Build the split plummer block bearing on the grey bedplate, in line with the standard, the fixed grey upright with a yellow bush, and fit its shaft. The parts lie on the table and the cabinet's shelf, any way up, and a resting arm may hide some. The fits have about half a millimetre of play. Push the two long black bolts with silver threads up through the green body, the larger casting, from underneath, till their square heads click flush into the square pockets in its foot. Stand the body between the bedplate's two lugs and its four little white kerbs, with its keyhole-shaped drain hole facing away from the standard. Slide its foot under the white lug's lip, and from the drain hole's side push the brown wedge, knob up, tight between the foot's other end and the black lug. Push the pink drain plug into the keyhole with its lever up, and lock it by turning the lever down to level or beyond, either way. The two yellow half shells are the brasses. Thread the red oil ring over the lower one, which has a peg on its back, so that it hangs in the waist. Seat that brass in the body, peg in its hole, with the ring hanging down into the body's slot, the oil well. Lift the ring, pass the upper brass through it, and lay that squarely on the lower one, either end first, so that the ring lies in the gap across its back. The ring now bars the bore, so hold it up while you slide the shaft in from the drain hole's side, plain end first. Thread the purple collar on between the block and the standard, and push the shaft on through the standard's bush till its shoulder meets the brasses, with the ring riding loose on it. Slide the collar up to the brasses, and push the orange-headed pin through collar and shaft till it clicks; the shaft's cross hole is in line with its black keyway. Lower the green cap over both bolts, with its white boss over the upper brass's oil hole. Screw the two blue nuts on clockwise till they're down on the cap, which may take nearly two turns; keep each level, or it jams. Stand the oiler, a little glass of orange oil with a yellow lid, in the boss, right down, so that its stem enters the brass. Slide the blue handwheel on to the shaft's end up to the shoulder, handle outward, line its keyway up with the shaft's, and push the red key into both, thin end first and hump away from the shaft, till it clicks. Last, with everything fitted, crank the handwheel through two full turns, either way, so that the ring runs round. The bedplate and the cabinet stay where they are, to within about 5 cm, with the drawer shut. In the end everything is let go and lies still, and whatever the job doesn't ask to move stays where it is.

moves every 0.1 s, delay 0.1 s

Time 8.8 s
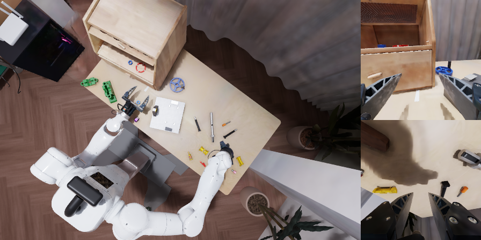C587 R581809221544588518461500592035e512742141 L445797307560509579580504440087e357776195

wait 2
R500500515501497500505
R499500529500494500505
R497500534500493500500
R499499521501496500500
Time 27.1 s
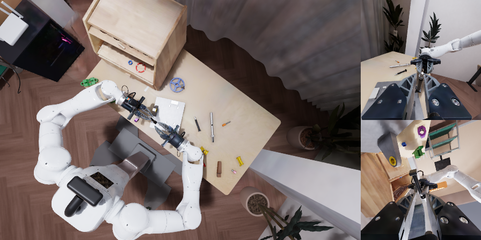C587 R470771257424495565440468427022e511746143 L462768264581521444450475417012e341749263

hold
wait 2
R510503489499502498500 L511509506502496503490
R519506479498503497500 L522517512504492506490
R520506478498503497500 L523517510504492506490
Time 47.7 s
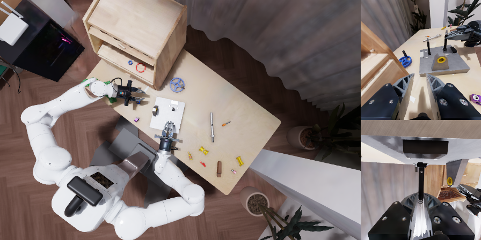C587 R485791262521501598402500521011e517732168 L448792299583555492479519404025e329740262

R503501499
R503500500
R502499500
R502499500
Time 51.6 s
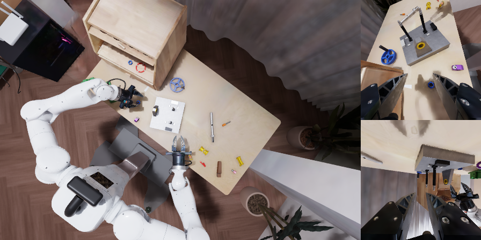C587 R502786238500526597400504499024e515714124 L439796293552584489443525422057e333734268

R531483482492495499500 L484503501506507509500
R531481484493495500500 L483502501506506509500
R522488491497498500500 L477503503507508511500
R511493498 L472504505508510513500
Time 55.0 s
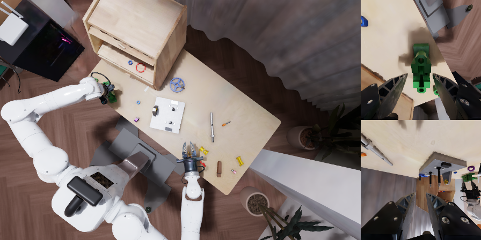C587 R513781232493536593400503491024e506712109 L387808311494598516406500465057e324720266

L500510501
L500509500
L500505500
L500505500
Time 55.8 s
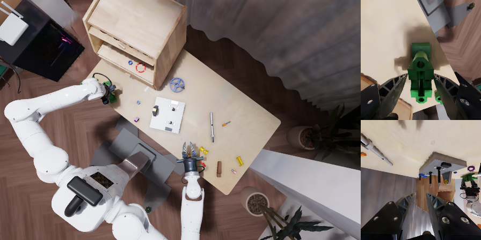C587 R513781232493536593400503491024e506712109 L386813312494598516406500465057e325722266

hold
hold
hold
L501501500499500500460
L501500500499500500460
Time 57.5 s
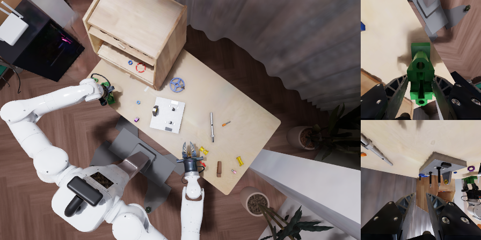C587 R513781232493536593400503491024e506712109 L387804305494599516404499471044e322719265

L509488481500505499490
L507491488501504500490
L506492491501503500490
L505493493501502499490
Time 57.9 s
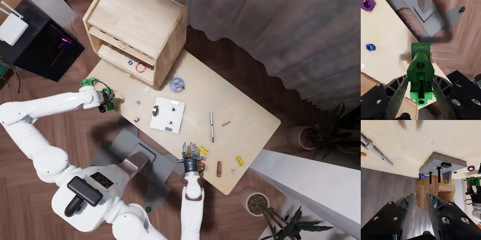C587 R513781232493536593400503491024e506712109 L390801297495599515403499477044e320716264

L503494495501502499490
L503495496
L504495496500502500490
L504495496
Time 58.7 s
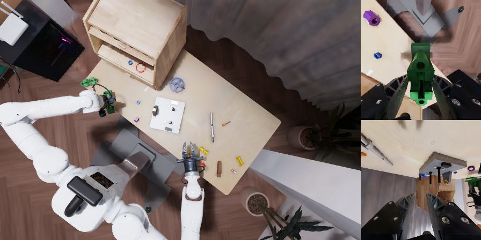C587 R513781232493536593400503491024e506712109 L391799293497599516402500481044e320715264

L500499502
L500499502
L500499502
L500499502
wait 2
Le503492504
Le505484506
L497502498e506480507
L497503497e507478507
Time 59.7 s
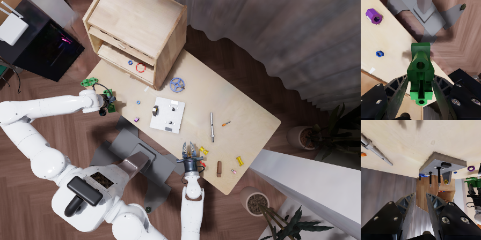C587 R513781232493536593400503491024e506712109 L391798294496598517402500481044e321711265

L499502497e509471508
Le512464509
Le511467508
L497499501e508471506
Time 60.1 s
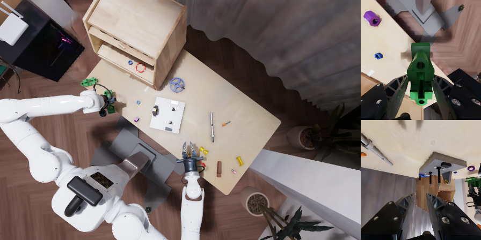C587 R513781232493536593400503491024e506712109 L393799293497599516402500483044e323707266

L495499503e506475504
L494499503e504480502
L494499503
L495499503
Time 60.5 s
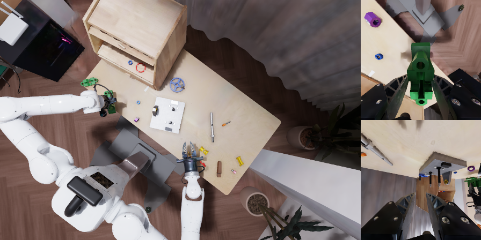C587 R513781232493536593400503491024e506712109 L392799293496599516402499483044e324703268

L497498503
L498498503
L498498502
L498498502
L498498502
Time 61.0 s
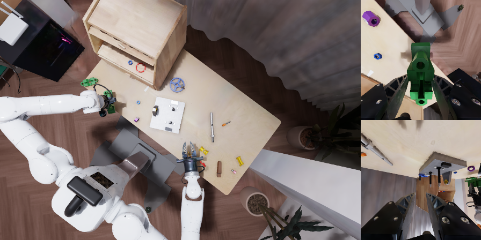C587 R513781232493536593400503491024e506712109 L392798294497599516402500482044e324702267

L498499502
L498500501
hold
L511495492500502500490
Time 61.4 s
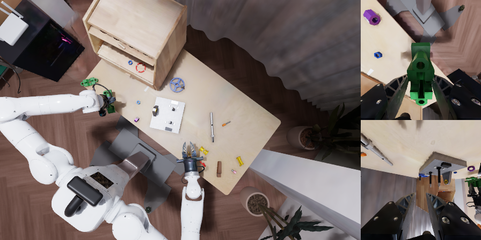C587 R513781232493536593400503491024e506712109 L391798294497599517402500481044e325701268

L523490483500505501490
L529487479500507501490
L516492488500504500490
L518494491500504500490
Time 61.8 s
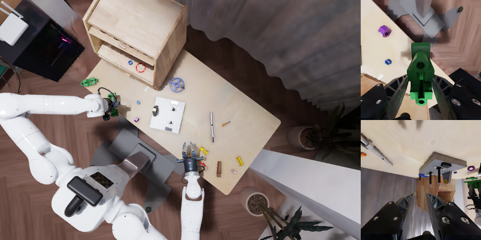C587 R513781232493536593400503491024e506712109 L401795287497599516401499487044e333697273

L526492488500505500490
L533489487501507499490
L520494492500504500490
L521495493500504500490
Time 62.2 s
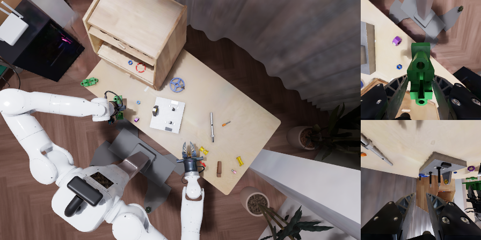C587 R513781232493536593400503491024e506712109 L410792283499599516400500493044e341694276

L528493492501504500490
L534490491501505500490
L521494495500503500490
L522495497500503500490
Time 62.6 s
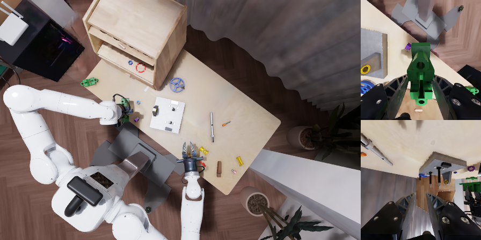C587 R513781232493536593400503491024e506712109 L421789279499599516400499499044e354691280

L529494494500504500490
L536491494501505499490
L521495497
L522496498501502500490
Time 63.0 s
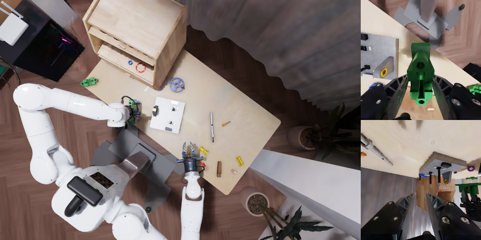C587 R513781232493536593400503491024e506712109 L432787276500599516400499504044e364689281

L530495496500503500490
L537492496501504499490
L522495499
L522496499500502500490
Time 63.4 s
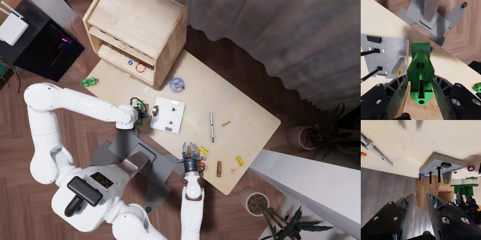C587 R513781232493536593400503491024e506712109 L443785275502599517400500508044e373689281

L529495498500503501490
L537493498500504500490
L523496500
L522496500501501500490
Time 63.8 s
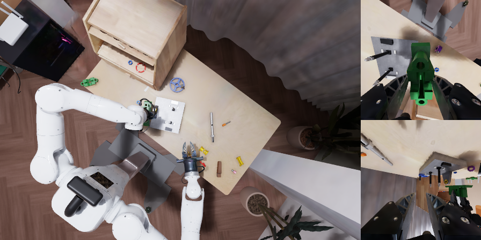C587 R513781232493536593400503491024e506712109 L455783274501599516401499512044e385688280

L530495499501503500490e528495492
L537493498500504499490e532495490
L522495502
L522496502501501500490
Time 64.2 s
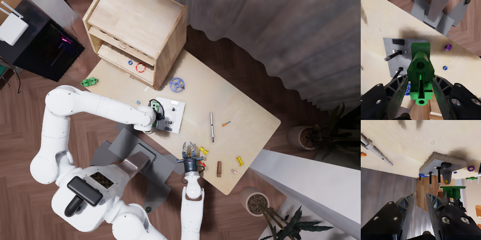C587 R513781232493536593400503491024e506712109 L465781273503599516401500515044e393688277

L530496500500502500490
L535494499500503500490
L522496501
L518497500501501499490
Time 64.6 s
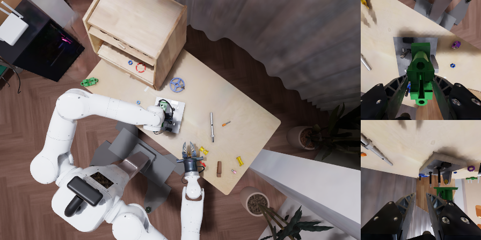C587 R513781232493536593400503491024e506712109 L477780272503599516402500519044e402689273

L518497500e516496490
L518496499500502500490e516495489
L514496504
L511498504
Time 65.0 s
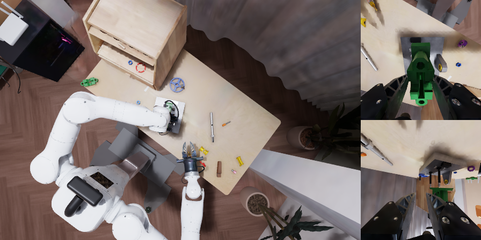C587 R513781232493536593400503491024e506712109 L483779272503599516402500521044e407689271

L508499501
L507499500
L508498500501501500490
L508498500
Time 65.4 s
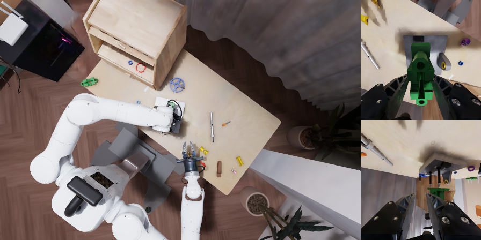C587 R513781232493536593400503491024e506712109 L486779272503599516402500521044e410689269

L508498500500501500490
L505498501e505494495
L502499501e502493496
L500499504
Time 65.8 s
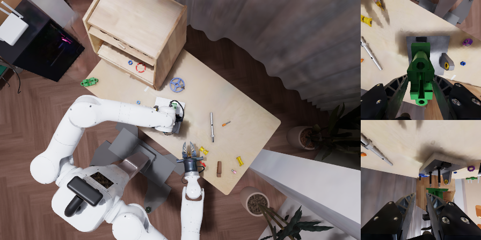C587 R513781232493536593400503491024e506712109 L488778271503599516402500521044e412689267

L500499502
hold
hold
hold
hold
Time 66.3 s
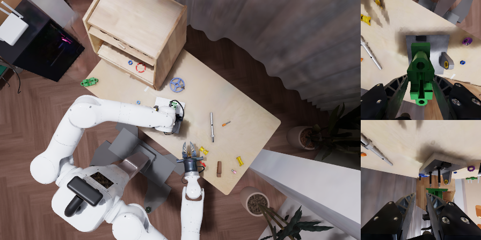C587 R513781232493536593400503491024e506712109 L488778272503599516402500522044e412689267

hold
L500504499500501500490
L500509499
L499511499
L499510499
L499509500
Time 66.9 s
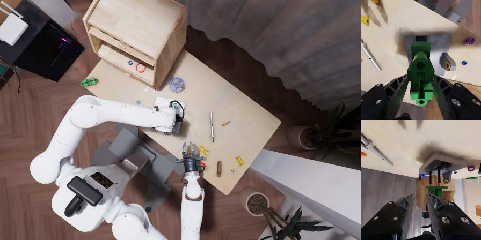C587 R513781232493536593400503491024e506712109 L488781271503599516403500523044e412690267

L499509500
L500509500
L500509500
L499508501
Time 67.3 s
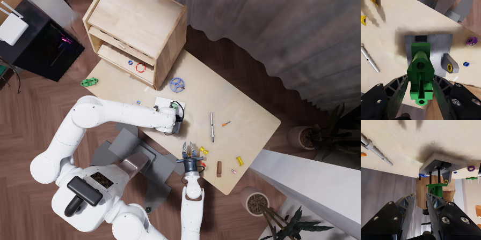C587 R513781232493536593400503491024e506712109 L488785271503599516403500523044e413692267

L499508501
L500505501
L500506500
L500507500
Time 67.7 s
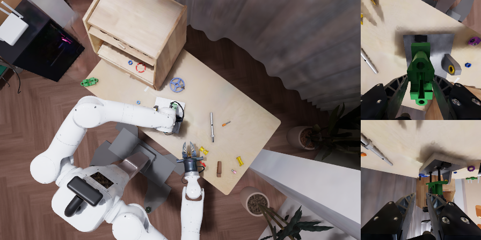C587 R513781232493536593400503491024e506712109 L488787271503599516403500523044e414693267

L499508500
L499504501
L500502501
hold
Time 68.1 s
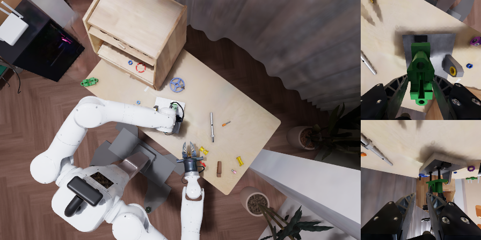C587 R513781232493536593400503491024e506712109 L488789271503599516403500522044e414694267

hold
L499506500
L499512500
L499514500
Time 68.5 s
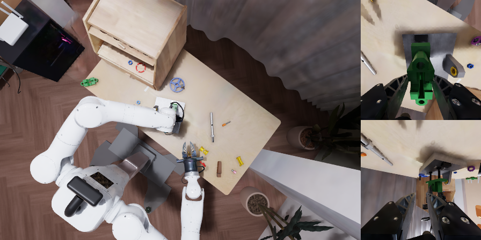C587 R513781232493536593400503491024e506712109 L488792271503599516403500523044e414695267

L499513501
L499512501
L499511500
L500509500
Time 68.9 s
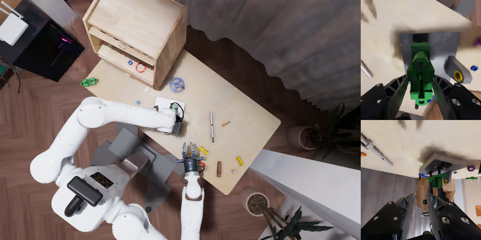C587 R513781232493536593400503491024e506712109 L488796271503599516403500523044e415697267

L500505501
L500505501
L500506501
L499508500
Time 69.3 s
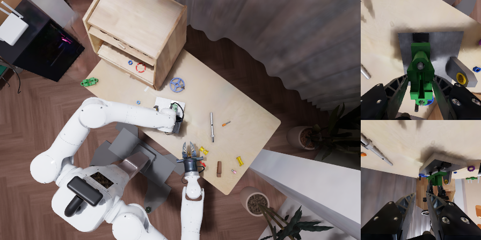C587 R513781232493536593400503491024e506712109 L488799271503599516403500522044e415699267

L499506500
L499504500
hold
hold
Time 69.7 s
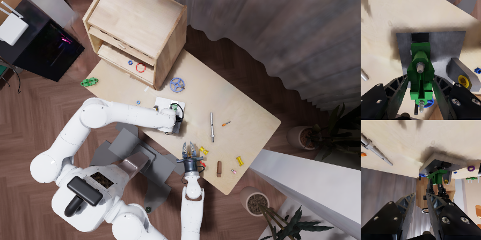C587 R513781232493536593400503491024e506712109 L488800271503599516403500522044e416700267

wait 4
L500501501
L501503501498500500490
L501504500497500500490
L500504500497500500490
L500503500
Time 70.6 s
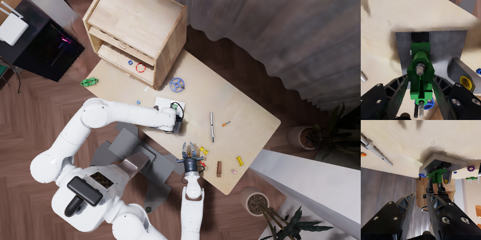C587 R513781232493536593400503491024e506712109 L488802272503599513403500523044e416701267

L500504501
L500504502
L500504502
L501504502
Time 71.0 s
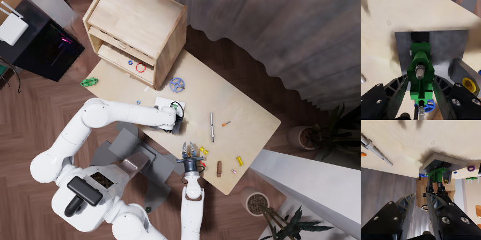C587 R513781232493536593400503491024e506712109 L488803272503599513403500522044e416702267

L500504501
L500505500501500500490
L499506500502500500490
L499506499502500500490
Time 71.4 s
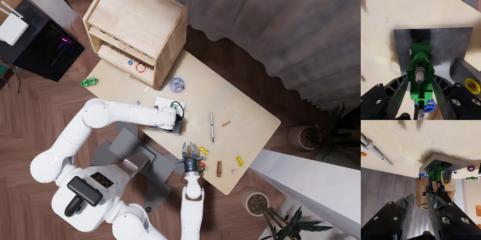C587 R513781232493536593400503491024e506712109 L488804273504599515402500522044e416703267

L499507499502500500490
L499506498
L498503497
L499503497
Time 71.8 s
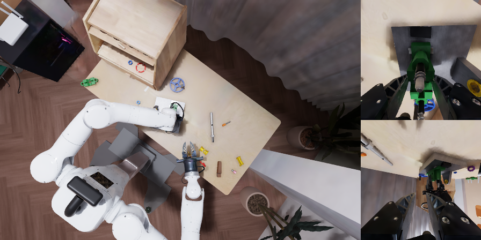C587 R513781232493536593400503491024e506712109 L488805273504599517402500522044e417704266

L499502498
L499502498
L499502498
L499501498
L499501498
L499501499
L499501499
L499501498
L499501498
L499501499
L499501499
L499501498
L499501500
L500500501
L500500502
L500500503
L500500504
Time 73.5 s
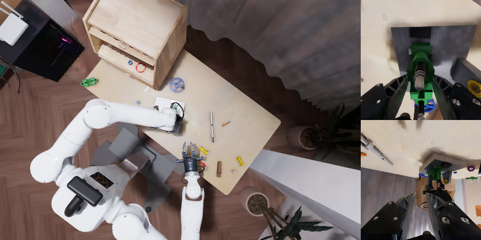C587 R513781232493536593400503491024e506712109 L488806273504599516403500522044e417704266

L500500504
L500500504
L500500504
L500500504
L500500504
L500500504
L500500503
L500500503
L500500503
L500500503
L500500503
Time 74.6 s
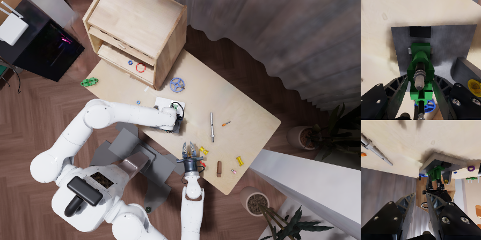C587 R513781232493536593400503491024e506712109 L488806274504599516403500522044e417704266

L500500503
L500500503
L500500503
L500500502
L500500502
L500500502
L500500502501500500514
L500500502501500500514
L500500502501500500512
hold
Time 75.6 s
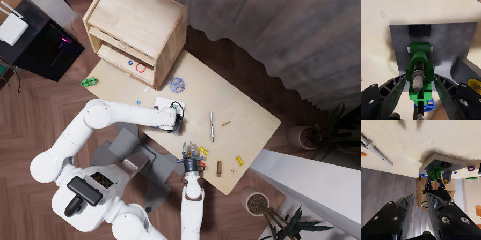C587 R513781232493536593400503491024e506712109 L488806274503599516403500522057e417704266

hold
hold
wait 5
R507504492497507503516 L499489498
R515508484494514506516 L499478496
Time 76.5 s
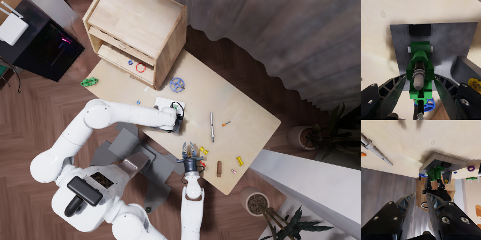C587 R514782231496538593400502495032e505712108 L488804274503598517403499523057e415702267

R517508481493516507508 L492472497498498497500
R516508481493516507500 L484471499496496494500
R515507483494514506500 L477474503495495491500
R513506484495513505500 L473478502494494489500
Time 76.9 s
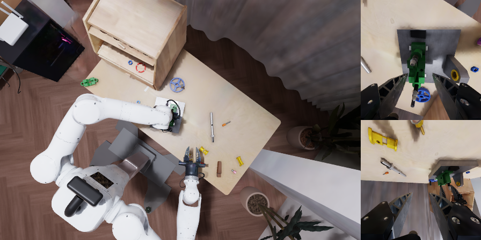C587 R521786223513548587402492519039e499712102 L483792275511598514402509517057e405695272

R510504488496510504500 L475485501495495492500
R510505487496510505500 L475488501494495491500
R515506484495513506500 L471489502493493489500
R510505489496510504500 L476493503495494493500
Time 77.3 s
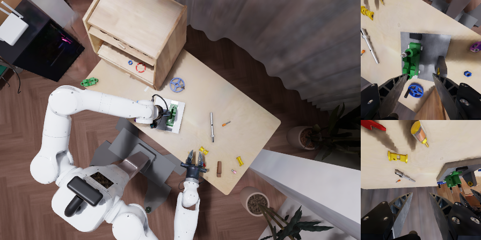C587 R527789216524555580408487537039e496712099 L472786277525596508403525506057e386691279

R510504489496510504500 L476496501495495492500
R513506484494513506500 L470496504494493488500
R510503490496509504500 L476499504496495493500
R510503491497509504500 L477500501495495493500
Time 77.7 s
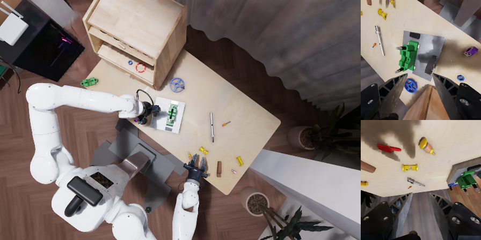C587 R532791211532562572415484551039e494712097 L463785279536593504407536496057e366692282

R514506484495513505500 L471497504494493488500
R510503490496509503500 L476500503495495493500
R510503490496509504500 L477499500495495493500
R514506485495513506500 L471497504494493488500
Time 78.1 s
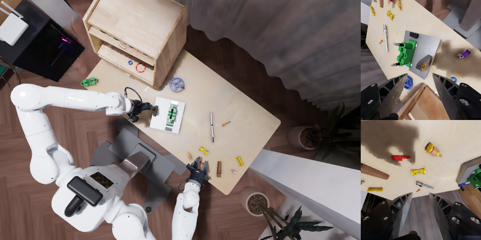C587 R536794205538570561426483565039e493712097 L454783281549587502414549486057e349696280

R510503491497509503500 L477500503495495493500
R511503490496509503500 L478500501495495493500
R514506485494513506500 L471497504494493488500
R511503491497508503500 L477501504495494493500
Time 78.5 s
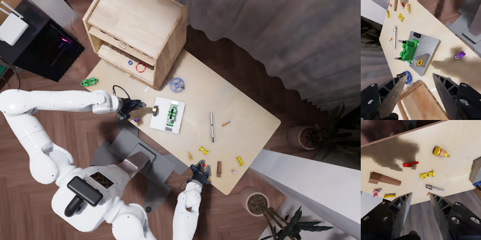C587 R542796199542577548441483579039e494713097 L443782284561579501424560474057e334700274

R511503491497509503500 L492502498497498498500
R515507484494514506500 L499500497
R518507483493515506500 L499500498
R519506482493515506500 L500501498
